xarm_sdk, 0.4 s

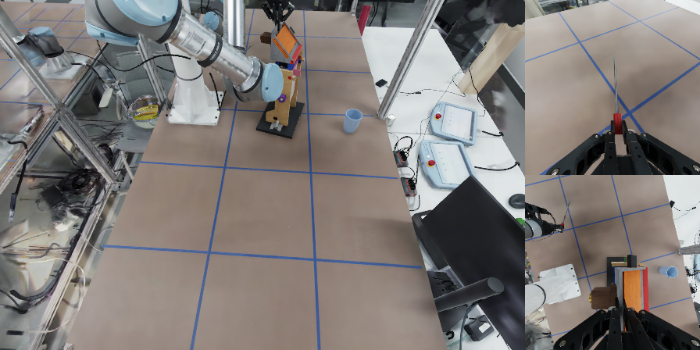R 413 -19 458, 3 -3 -100, 97 -26 3, 7. L 152 386 75, 25 40 -88, 85 -53 0, 17. Camera 414 -1141 1008, -3 58 -82, 100 6 0
right.set_servo_cartesian([413.2, -18.6, 458.4, 178.0, 1.0, 75.1])
right.set_gripper_position(70)
left.set_servo_cartesian([152.3, 385.7, 74.9, 179.8, -28.2, 58.1])
left.set_gripper_position(162)

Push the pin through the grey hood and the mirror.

right.set_servo_cartesian([413.3, -18.6, 458.3, 178.0, 1.0, 75.1])
right.set_gripper_position(0)
left.set_servo_cartesian([152.7, 384.9, 79.3, 179.8, -28.2, 57.8])
left.set_gripper_position(3)
